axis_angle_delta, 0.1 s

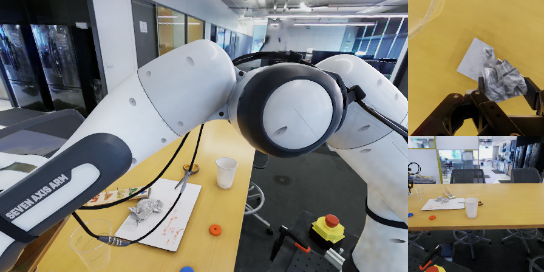R 541 515 57, -1 -1 -100, -71 70 0, 49. Camera 115 451 547, 59 -68 -42, -74 -67 3

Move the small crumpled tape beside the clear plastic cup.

position: 0.8 0.7 -2.2; rotation: 0.37 -0.37 -0.85 1.8; gripper: 1.0
